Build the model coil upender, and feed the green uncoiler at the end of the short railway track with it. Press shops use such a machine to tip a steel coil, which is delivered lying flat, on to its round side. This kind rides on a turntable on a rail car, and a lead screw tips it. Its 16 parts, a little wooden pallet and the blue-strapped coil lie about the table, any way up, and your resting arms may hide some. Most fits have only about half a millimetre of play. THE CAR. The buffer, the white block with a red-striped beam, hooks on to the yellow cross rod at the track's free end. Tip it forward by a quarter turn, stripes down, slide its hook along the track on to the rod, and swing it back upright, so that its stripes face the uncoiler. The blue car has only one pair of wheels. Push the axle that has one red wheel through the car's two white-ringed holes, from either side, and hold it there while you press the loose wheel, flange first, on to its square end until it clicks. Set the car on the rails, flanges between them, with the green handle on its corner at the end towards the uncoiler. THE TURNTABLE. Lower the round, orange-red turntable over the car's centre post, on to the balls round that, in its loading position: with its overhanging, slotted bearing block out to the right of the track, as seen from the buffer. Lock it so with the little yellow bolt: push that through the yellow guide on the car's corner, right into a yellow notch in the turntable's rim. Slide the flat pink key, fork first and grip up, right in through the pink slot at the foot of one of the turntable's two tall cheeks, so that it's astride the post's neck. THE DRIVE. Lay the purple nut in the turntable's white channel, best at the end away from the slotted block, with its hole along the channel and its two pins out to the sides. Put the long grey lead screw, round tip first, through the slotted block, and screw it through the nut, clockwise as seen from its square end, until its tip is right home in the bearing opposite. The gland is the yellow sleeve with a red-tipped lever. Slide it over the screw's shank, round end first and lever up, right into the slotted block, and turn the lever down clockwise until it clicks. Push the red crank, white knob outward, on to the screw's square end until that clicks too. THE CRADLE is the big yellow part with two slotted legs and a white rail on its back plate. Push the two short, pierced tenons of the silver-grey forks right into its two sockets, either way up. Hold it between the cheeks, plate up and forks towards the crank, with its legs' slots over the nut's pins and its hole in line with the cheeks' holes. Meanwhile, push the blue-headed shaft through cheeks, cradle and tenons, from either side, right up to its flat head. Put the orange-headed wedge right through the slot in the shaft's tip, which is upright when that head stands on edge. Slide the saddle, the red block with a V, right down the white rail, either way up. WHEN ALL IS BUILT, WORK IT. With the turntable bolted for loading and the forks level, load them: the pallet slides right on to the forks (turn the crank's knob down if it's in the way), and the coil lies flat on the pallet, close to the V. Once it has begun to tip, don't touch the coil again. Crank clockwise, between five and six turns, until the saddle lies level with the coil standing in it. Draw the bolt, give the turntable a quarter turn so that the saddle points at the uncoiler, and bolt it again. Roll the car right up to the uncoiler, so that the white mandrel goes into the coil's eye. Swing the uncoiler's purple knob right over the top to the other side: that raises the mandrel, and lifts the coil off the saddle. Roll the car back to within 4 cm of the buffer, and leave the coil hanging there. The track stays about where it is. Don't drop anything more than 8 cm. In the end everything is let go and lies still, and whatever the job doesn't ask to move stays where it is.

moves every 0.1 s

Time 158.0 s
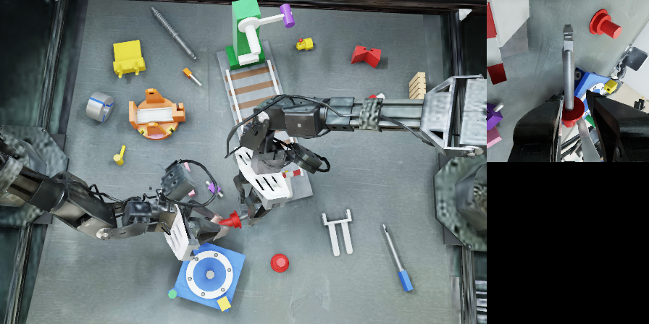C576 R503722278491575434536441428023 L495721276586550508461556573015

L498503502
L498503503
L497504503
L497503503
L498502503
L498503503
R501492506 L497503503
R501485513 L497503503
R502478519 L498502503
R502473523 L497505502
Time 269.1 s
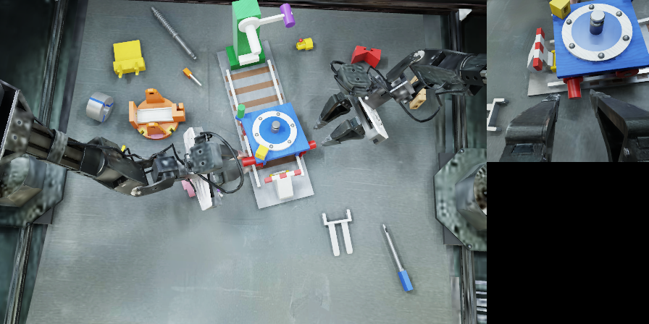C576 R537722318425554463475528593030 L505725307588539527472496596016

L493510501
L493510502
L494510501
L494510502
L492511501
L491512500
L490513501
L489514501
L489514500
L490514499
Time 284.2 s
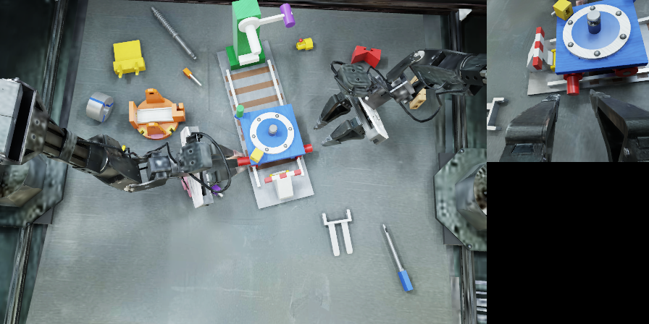C576 R537722318425554463474528593030 L503729308591534523477496597016

L492511495499501503490
L492510496499500503490
L492510496499500503490
L493509496499500503490
L492510495499501503490
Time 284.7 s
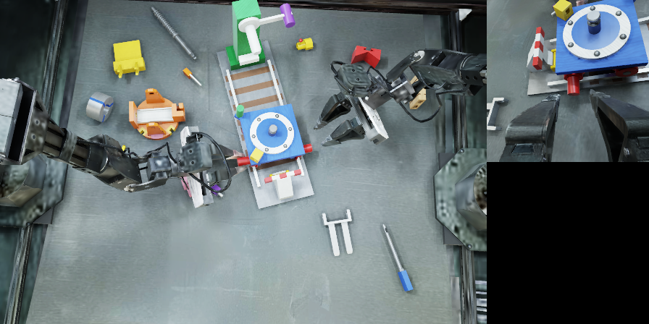C576 R537722318425554463474528593030 L503729308591534523477496597016

L492511495499501503490
L492512495
L492514495500500501490
L493516495
L493516495500499500490
L493516494
L493516494499499500490
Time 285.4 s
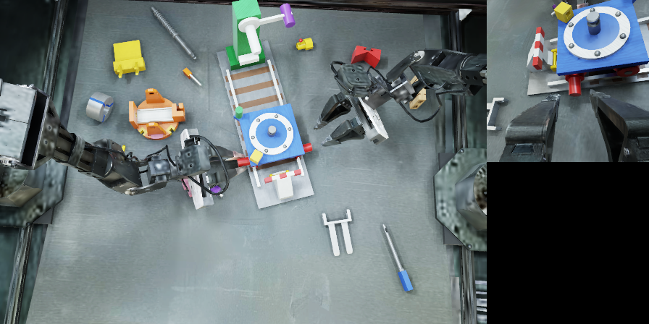C576 R537722318425554463474528593030 L503731308592530525475496597016

L493516494
L492514494
L492515494500501504490
L492515494499501504490
L492515493499502504490
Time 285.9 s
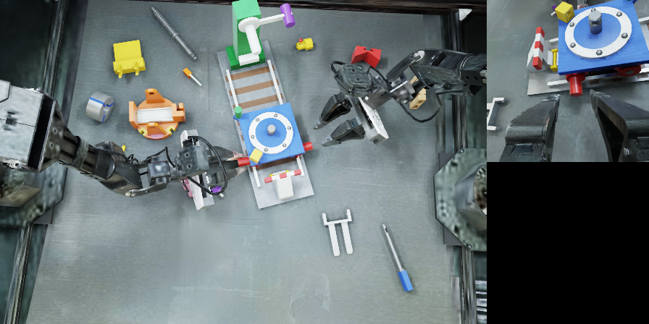C576 R537722318425554463474528593030 L503731308593528526474497597016

L492515494499501505490
L492515494500501505490
L492514494500501505490
L492515493500502505490
L492515493500502505490
L492515494500502505490
L492514493500502505490
L492515493500502505490
L492514493500502505490
L492515493500502505490
L491514493499502508490
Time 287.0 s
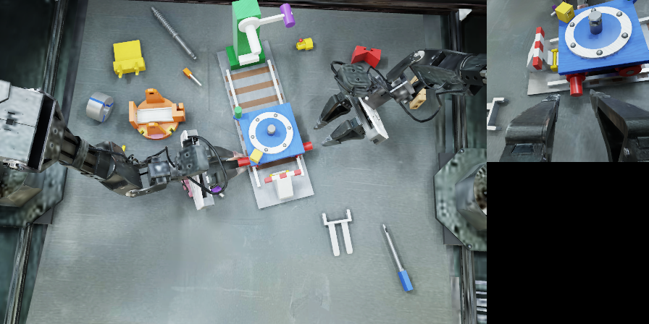C576 R537722318425554463474528593030 L503731308592528526474497597015

L491514493498502511490
L490513493498502512490
L491512493497502512490
L491510493498502509514
L492510493499501507509
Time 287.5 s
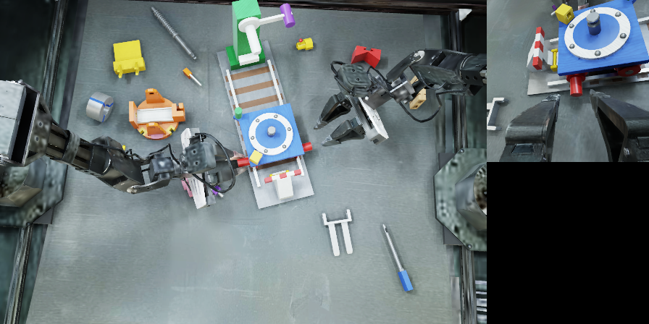C576 R537722318425554463474528593030 L503732308589538524475497597021

L492510493499501505507
L492510493499501504500
L492510492499501503500
L493509493499501503500
L493509493499501503500
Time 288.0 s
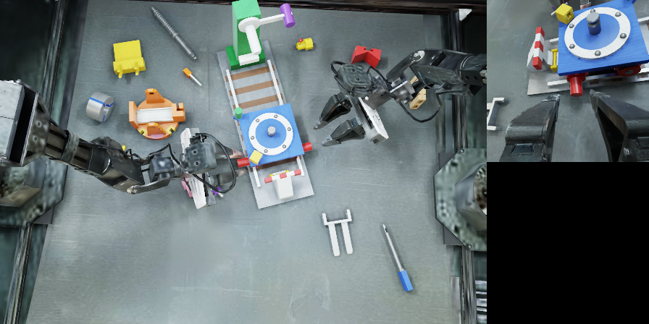C576 R537722318425554463474528593030 L503732308589539525475496597025

L492508493499501504500
L490504492499501503500
L487501491499501503500
L480498489499502504500
L474497488499502505500
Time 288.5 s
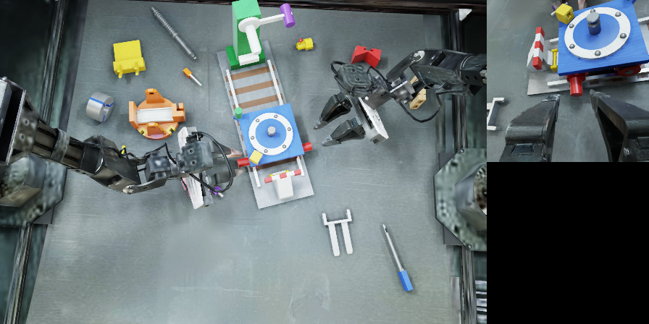C576 R537722318425554463474528593030 L501727307589538524475497597025

L470494488499501505500
L468492488499501505500
L475499489499501505500
L482508492499501505500
L487514494499501505500
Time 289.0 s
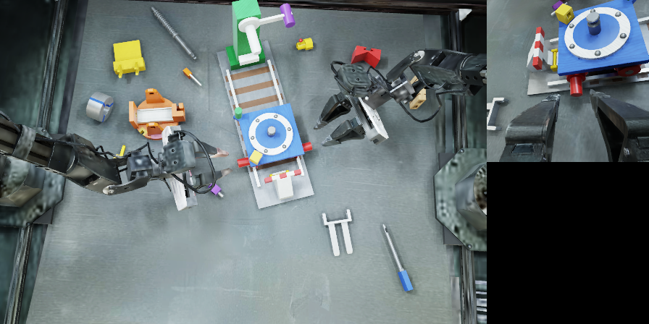C576 R537722318425554463474528593030 L495721306589537524475497597025

L489515494499501505500
L489515494499502505500
L489515494499501505500
L488515494499501505500
L488515495499501505500
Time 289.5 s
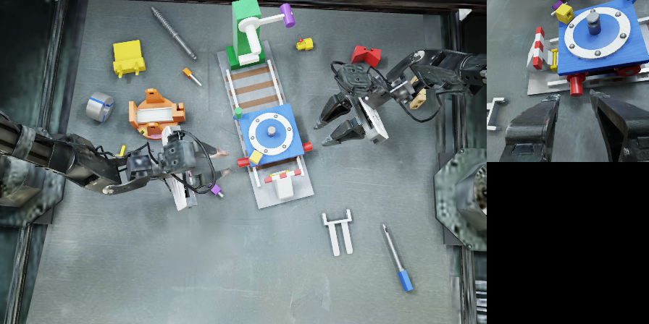C576 R537722318425554463474528593030 L495721306589538524475497597025

L489514494499501505500
L489514494499502505500
L489514494499502505500
L489514495499501505500
L489514495499501505500
L489515495499501505500
L489515495499501505500
L489515495499501505500
L489515495499501505500
L489515495499501505500
L489515495499501505500
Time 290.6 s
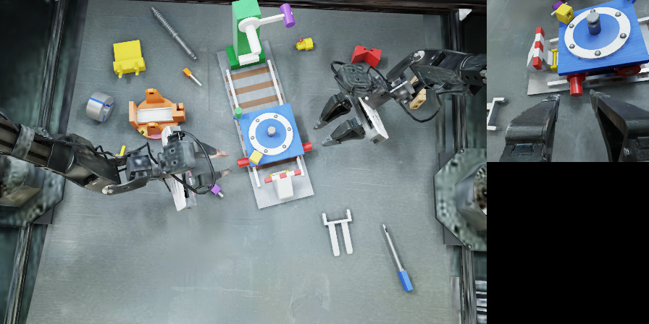C576 R537722318425554463474528593030 L495721305589538524476497597025

L489515495499501505500
L491512496499501504500
L492512496499501503500
L493511495499501503500
L493510496500500503500
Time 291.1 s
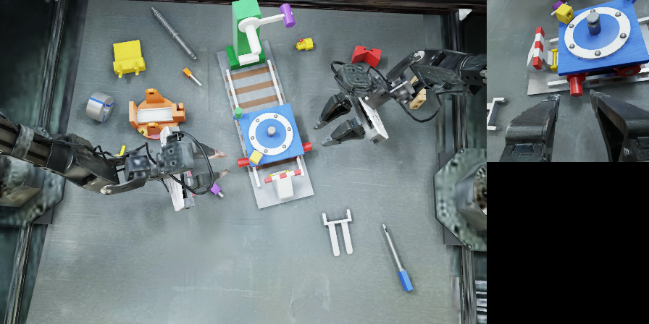C576 R537722318425554463474528593030 L494721305589538524476497597025

L493512496500500504500
L493512496500501504500
L493511496500501504500
L494511496500501503500
L493512497499501504500
L493511497500501503500
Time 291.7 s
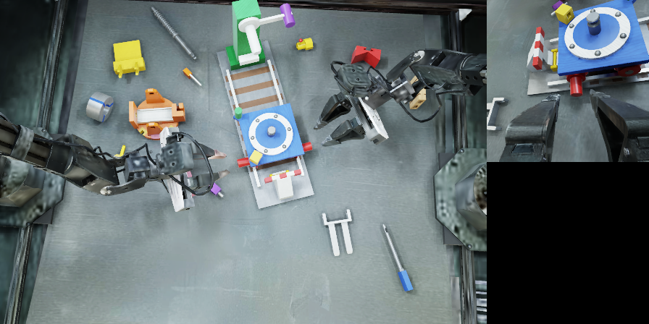C576 R537722318425554463474528593030 L494722305589539523476497597025

L493511496500501504500
L493511497499500503500
L493511497499500503500
L493511497499501503500
L493511497499501504500
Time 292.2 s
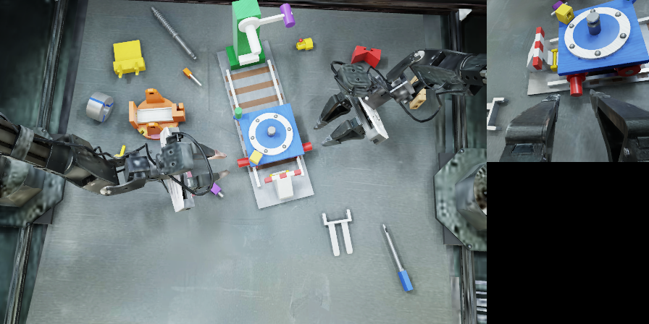C576 R537722318425554463474528593030 L494721305589538523476497597025

L493512498500500504500
L493512498500500504500
L493511497500500503500
L494510497500500503500
L493512497500501504500
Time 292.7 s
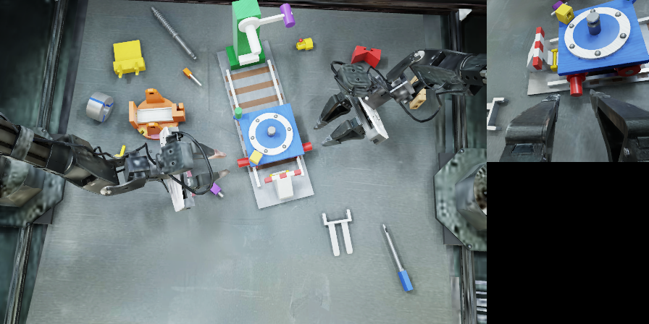C576 R537722318425554463474528593030 L494721305589538524475497597025

L493512496500501504500
L493512496500501504500
L493511497499501504500
L494511497500501503500
L493511497500501503500
L493511497500500504500
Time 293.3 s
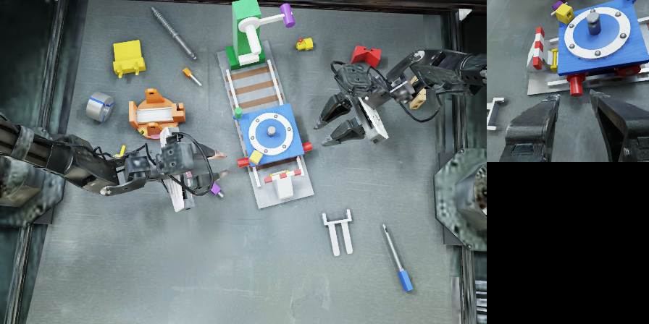C576 R537722318425554463474528593030 L494721305589538524476497597025

L493512497500500504500
L493512496499501504500
L494511496499501503500
L493511496500501503500
L493510497499500503500
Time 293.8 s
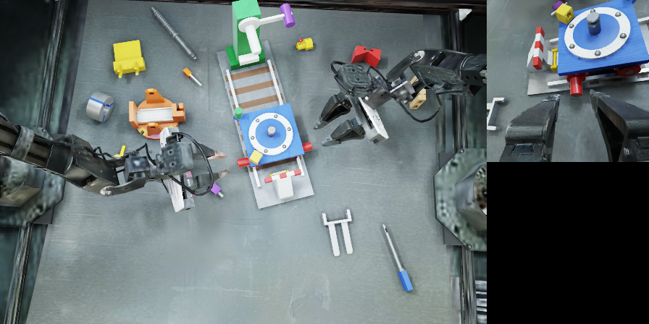C576 R537722318425554463474528593030 L494721305589538524476497597025

L493512497499501504500
L493512497499501504500
L493511497499501504500
L493511497499500504500
L493510498499500503500
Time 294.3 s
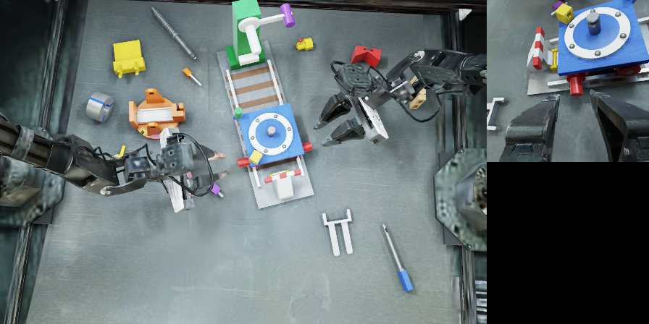C576 R537722318425554463474528593030 L494722304589539523476497597025

L494509498
L494510498
L494510498500500503500
L493510498499500503500
L493510498499500503500
L493511498500500503500
R502485502 L494501491497503504500
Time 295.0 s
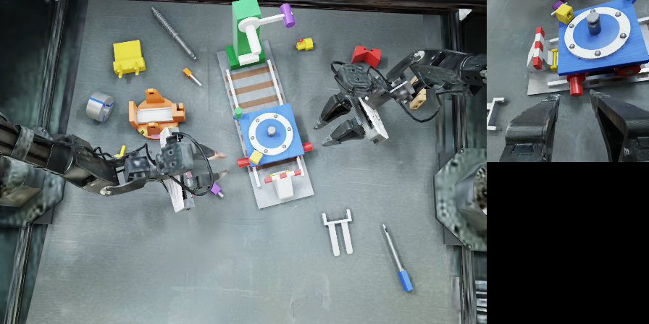C576 R537722318425554463474528592030 L494721304589539523476497597025

R503470503500499501500 L495491485495505505500
R503459505 L495485477493508506500
R501455506 L496486472491510507500
R501462505 L497489474492509506500
R497458508503501502500 L493487468491512508500
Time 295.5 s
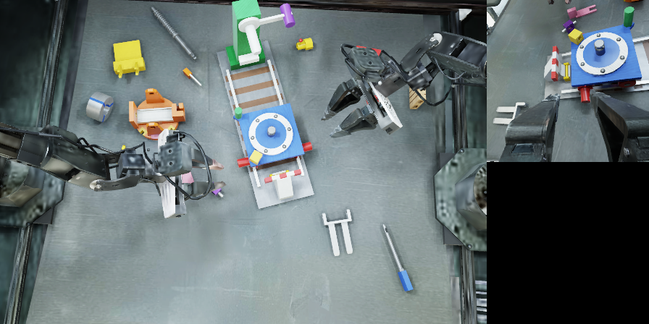C576 R539707318425553461474529592030 L493714296588546509487506599025

R494454510504502503500 L489484462490514510500
R484454517507503507500 L481480461491516513500
R475458523509505510500 L474479462493516514500
R469466527510506511500 L471480471495513514500
R467472528510507511500 L470484478498511513500
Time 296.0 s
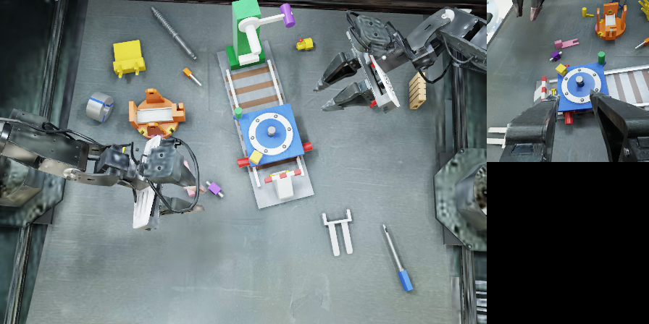C576 R531691326417549472478517596030 L484703283579559485505517598025

R468477526510506511500 L472488485501509512500
R468480527510507511500 L470489491503508512500
R468480528510507511500 L468488495503506512500
R467479529509508510500 L467488497503505512500
R468478529509508510500 L465490501504503513500
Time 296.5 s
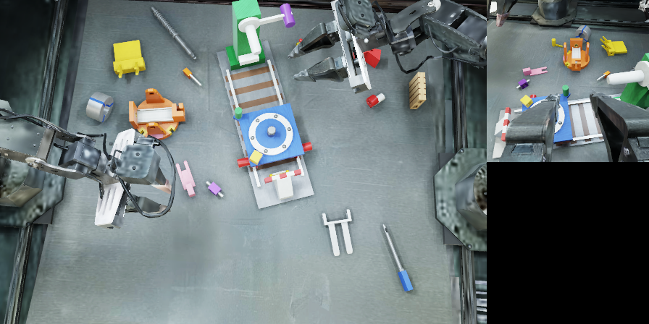C576 R519684338409539487486501599030 L471695282568571482512514598025

R468478530509509509500 L465490505505501512500
R470478530509510509500 L464490507505501512500
R470478531509510509500 L465491510505499511500
R470478531509511508500 L465491513506497511500
R471478531509511508500 L466492514506497511500
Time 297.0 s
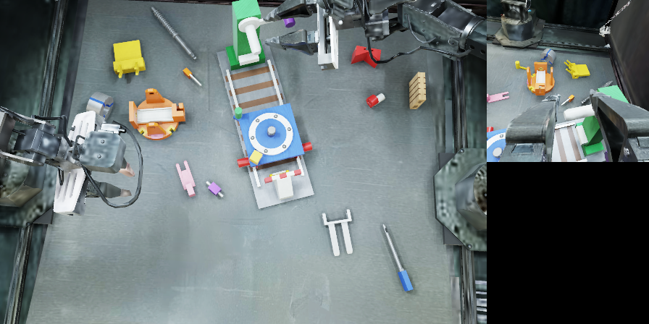C576 R508677351405530506502486599030 L455689288559580490508507599025

R471477531508512507500 L466493514506496511500
R472479532508512507500 L466494516506495511500
R474479531508512506500 L468494515505495510500
R473481531507513505500 L481498508503497507500
R472482533506515504500 L492502502501499505500
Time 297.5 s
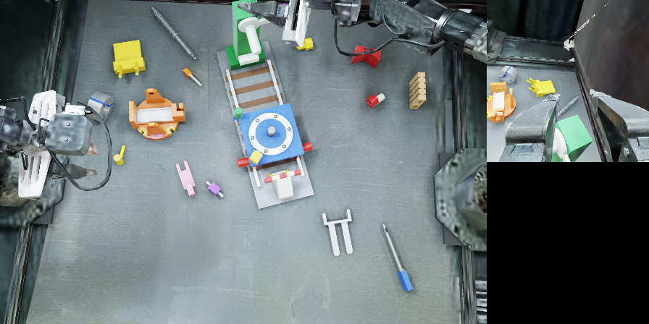C576 R497671365406522527521475595030 L443684295552585499502500600025

R476484528505514503500 L499505498500500504500
R475489528504516500500 L500505498500500503500
R473492530503517498500 L501505497500500503500
R479494520502513499500 L501505498500500503500
R479502515500512496500 L501505497500500504500
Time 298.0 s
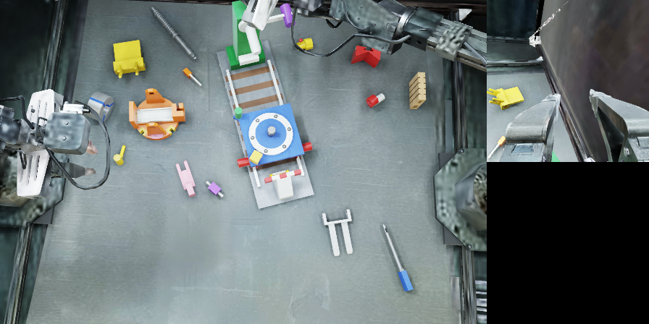C576 R488672377415524548540469586030 L443684295552585500501500600025

R476507513497514493500 L501506497500500504500
R476512506497512491500 L501506497500500504500
R481508497496506492500 L501506497500501504500
R482512493494504491500 L501506496500501504500
R485507493493504495500 L501506497500500504500
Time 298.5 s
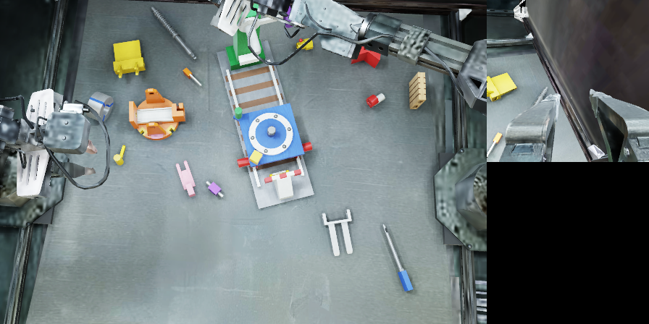C576 R480682379427540556546467583030 L443684295552585500501500600025

R484511486493502493500 L501506497500500504500
R482514479493500491500 L501506496500501503500
R482513477493499491500 L501506496499500504500
R483512474492498492500 L501506496499500504500
R484511471492496492500 L501506497500501503500
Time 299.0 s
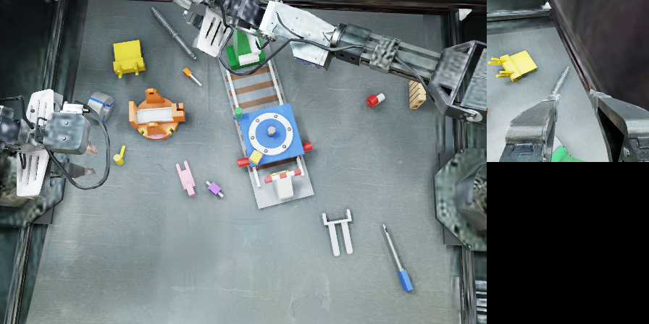C576 R475693370435558549540471587030 L443684295552585500501500600025

R485511471493495492500 L501506497500500504500
R485509469493494492500 L501506497500500504500
R486509466492493492500 L501506497500501504500
R486507466492492493500 L501506497500501504500
R487505464492491494500 L501506497500500504500
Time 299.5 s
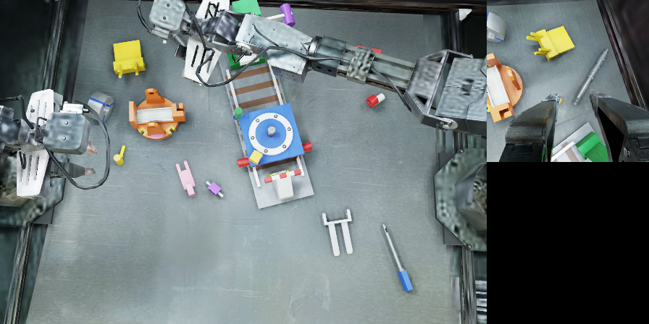C576 R470703357441573534527478594030 L443684295552585500501500600025

R487503462492491495500 L501506497500500504500
R489502464493491495500 L501505497500500503500
R489501462493490496500 L501506497500500503500
R489500460493489496500 L501506496500501503500
R491499463493489496500 L501506496500501504500
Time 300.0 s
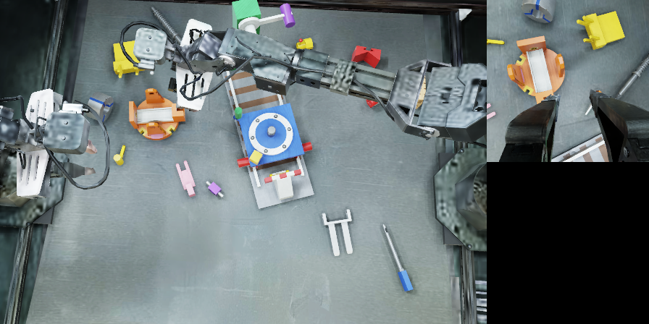C576 R467710341446583515511489599030 L443684295552585500501499600025

R491498465494489497500 L501506497500501504500
R491497469495491498500 L501507497500501504500
R492497474496492499500 L501506497499500504500
R492494479497493500500 L501507496500501504500
R492493484498495501500 L501506497500501503500
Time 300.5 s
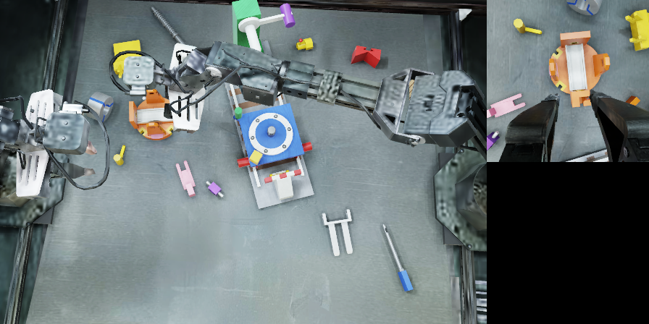C576 R465714329450587502499497600030 L443684295552585500501500600025

R492494488498497502500 L502506498500501504500
R492494489499497502500 L501507497500501504500
R492492491500497502500 L501506497500500504500
R492491492500497502500 L501506498500500504500
R492492492500497502500 L501506498500500504500
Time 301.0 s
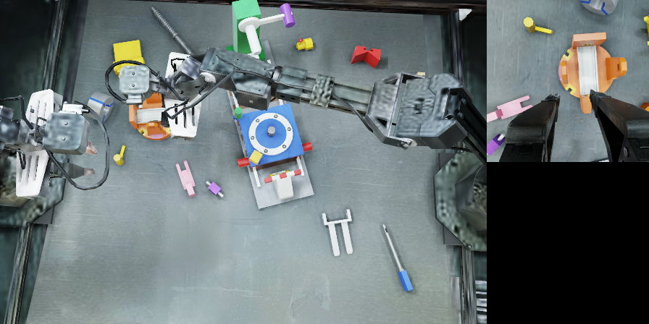C576 R463718326451587498496500600030 L443684295552585499501500600025

R492491492500497502500 L501507498500500504500
R494490493500498502500 L502506497500500504500
R495489495501498503500 L501506497500500504500
R495487498501499503500 L501507497500500504500
R495486498501499503500 L501506497500500503500
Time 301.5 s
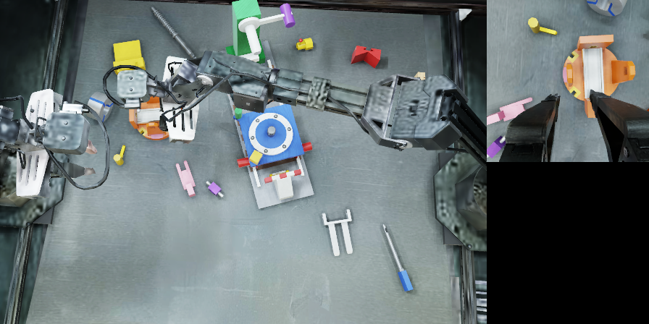C576 R462719325452587497494500600030 L443684295552585500501499600025

R496487498 L502506497500500504500
R496486497 L501507497500501504500
R496486498501499503500 L501507496499501504500
R496486498501499503500 L501506497499500504500
R496486498501499503500 L501506497500500504500
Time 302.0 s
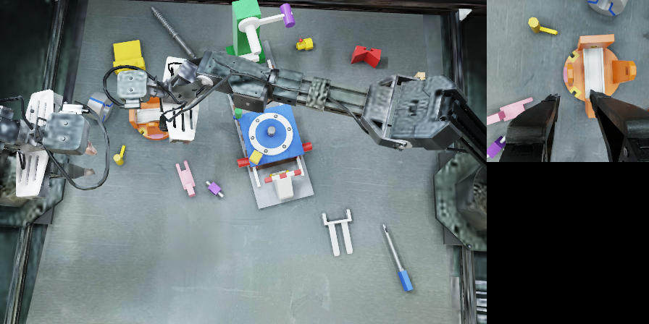C576 R462719325452587497494501600030 L443684295552585499501500600025

R496486498 L501507498500500504500
R496486499501499503500 L501507498500500504500
R496485498501499503500 L501507497500500504500
R496486498 L501507497500500504500
R496485498501499503500 L501507497500500504500
R496486498501499503500 L502506497500500504500
R496486498501499503500 L501506497500500503500
R496486499501499503500 L501507497500501504500
R496486499501499503500 L501506497500501504500
R496486499 L501506497500501504500
R496486499 L501507497500500504500
R496486499 L501507497500500504500
R496486499501499503500 L502506497500501504500
R496486499 L501507497500500504500
R496486499502499503500 L501506497499500504500
R496486500502500503500 L501507497500501504500
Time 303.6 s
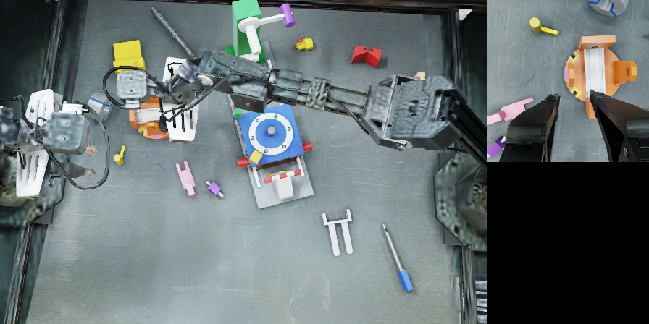C576 R462719325451587496493501600030 L443684295552585500501500600025

R496485499 L501507497500501504500
R496486498 L501507497500500504500
R497487498 L502506497500500504500
R497486497 L502506498500500503500
R497486497 L501507497500501504500
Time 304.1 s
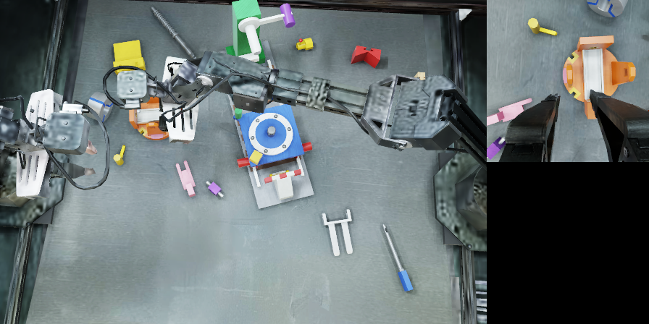C576 R462719325451587497493500600030 L443684295552585500501500600025

R497486497 L501506497500501504500
R497486498 L501506497500500504500
R497486497 L501507497500500504500
R497485498 L501507497500500504500
R497486498 L501507497500501504500
R497485498 L501506497500501504500
R497486497 L501507497500500504500
R497485498 L501507497500500504500
R497486498 L501507497500501504500
R497486498 L501507497500501504500
R497487498 L501506497500500504500
R497486499 L502506497500500504500
R497486499 L501507497500501504500
R497486499 L501506497500501504500
R498487500 L501507497500500504500
R497487500 L501507497500500504500
R498487500 L501507497500500504500
R497486500 L501507496500501504500
R497487499 L501506497500501504500
R497486499 L501507497500501504500
R497487500 L501507497499500504500
R497487500 L501506497500501503500
R497487499 L501506497500500503500
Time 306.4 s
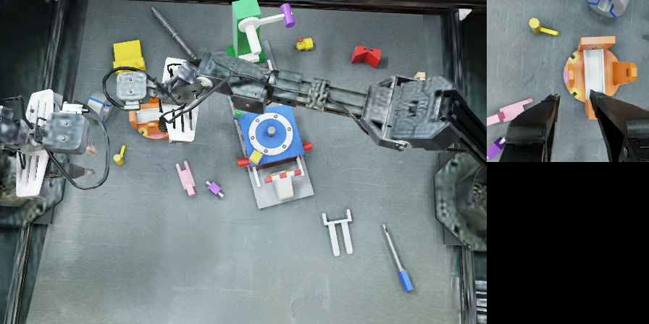C576 R462719324451587497493500600030 L443684295552585499501500600025

R497487500 L501506497500501504500
R497487499 L501507497500501504500
R497486500 L501507498500500504500
R497487500 L501507497500500504500
R497486500 L501507497500500504500
R491491498501499503500 L501507497500501504500
R486495496501499503500 L501507497500501504500
R487502496501499502500 L501507497500500504500
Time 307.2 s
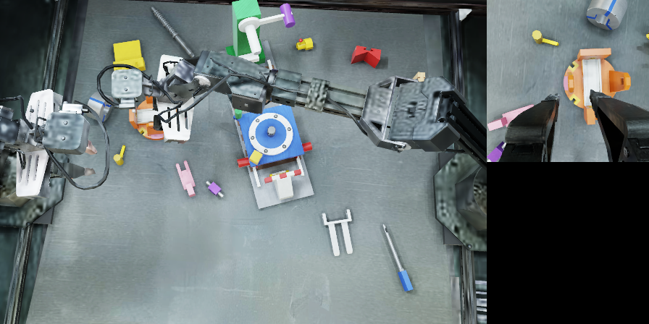C576 R459716324448585498493498600030 L443684295552585500501500600025

R490514497 L501507497500500504500
R493516499 L501507498500500504500
R495516501 L501507497500501504500
R497512500 L501506497500501504500
R496511500 L501507497500500504500
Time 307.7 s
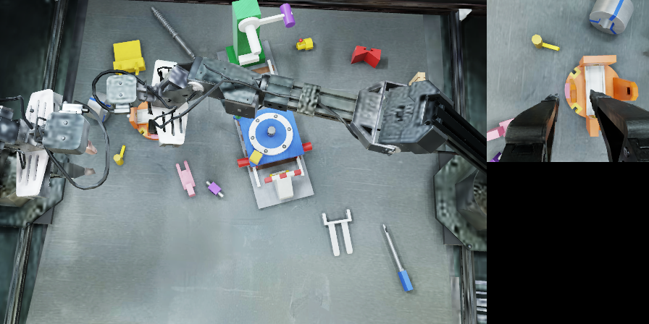C576 R456719324448585498492498600030 L443684295552585500501500600025

R496513500 L501507498500500504500
R495514499 L501507498500500504500
R496513499 L501507497500501504500
R497509499 L501507497500501504500
R499509500 L501507497500500504500
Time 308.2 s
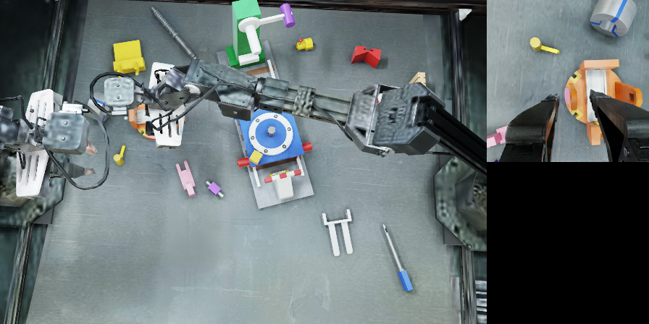C576 R455721323448585498492498600030 L443684295552585500501500600025

R500507500 L501507497500500504500
R500507500 L501507497500500504500
R500506500 L501507497500501504500
R500507500 L501507497500501504500
R500506500 L501507497499500504500
R501508499 L501507497500500504500
R500507500 L501506497500501504500
R501506500 L501507497500501504500
R500507500 L501507497500500504500
R501508500 L501507498500500504500
R501507500 L501507497500500504500
R501507500 L501507497500500504500
R501507499 L501507498500500504500
R501507499 L501507497500501504500
R501507500 L501507497500501504500
R501507501 L501507497500500504500
R501507499 L501507497500500504500
R500507500 L501507497500501504500
R501507500 L501507497500501504500
R501508499 L501507497500500504500
R501507501 L501507497500500504500
R501507499 L501507497500501504500
R501506501 L501507497500501504500
R501507500 L501507497500500504500
R502511500 L501507497500500504500
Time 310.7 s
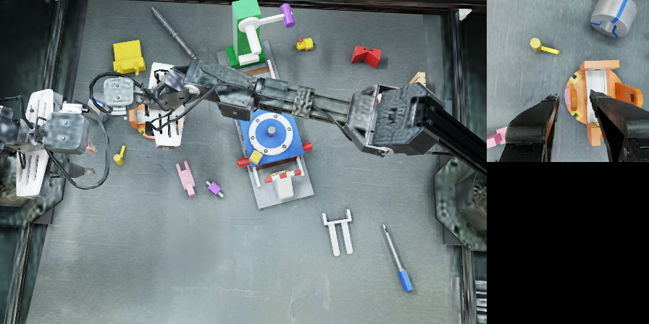C576 R454721323448585498492498600030 L443684295552585500501500600025

R502513500499500498500 L501507497500501504500
R503515501 L501507497500501504500
R504518500499500497500 L501507497500500504500
R504516500 L501507497500500504500
R503514501 L501507497500501504500
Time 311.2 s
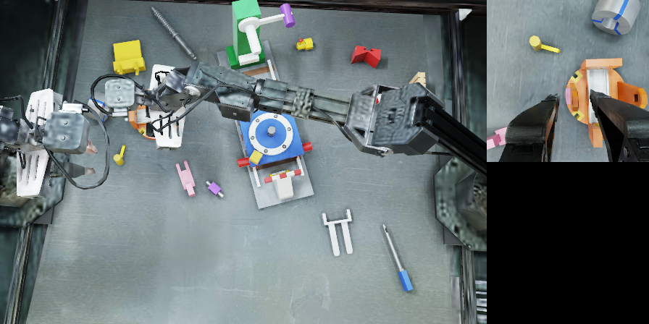C576 R455723323448585498493498600030 L443684295552585500501499600025

R503512501 L501507497500501504500
R503511501 L501507497500500504500
R503511501 L501507497500500504500
R502510501 L501507497500501504500
R502510501 L501507497500501504500
R502510501 L501507497499500504500
R502510501 L501507497500501504500
R502510501 L501507497500501504500
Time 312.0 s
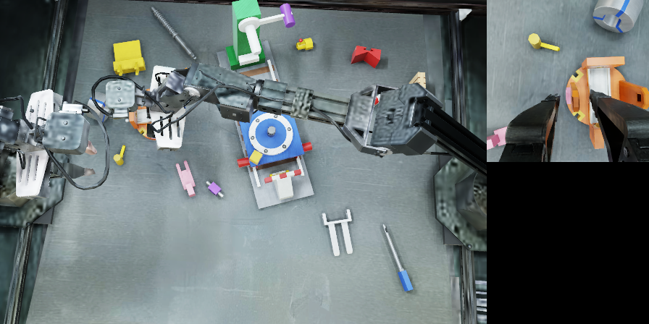C576 R455724323449586497493499600030 L443684295552585499501500600025

R502506501 L501507498500500504500
R502505501 L501507498500500504500
R501504500 L501507498500500504500
R501504501 L501507498500500504500
R501504501 L501507498500500504500
R501503501 L501506498500500504500
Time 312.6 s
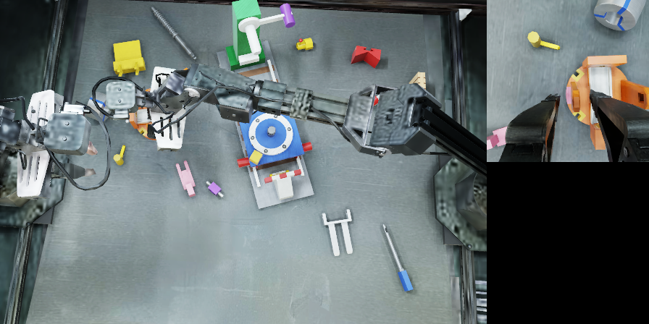C576 R455725323449586497493499600030 L443684295551586500501500600025

R501503501 L501505498500500503500
R501503501 L501503498
R501503501 L501502498
R501503502 L501502498
R501503500 L500502498
R501503500 L501502498
R501503500 L500502498
R501503502 L501502498
R501503501 L501502498
R501503502 L501502498
R501506502 L500502499
R501506502 L500502499
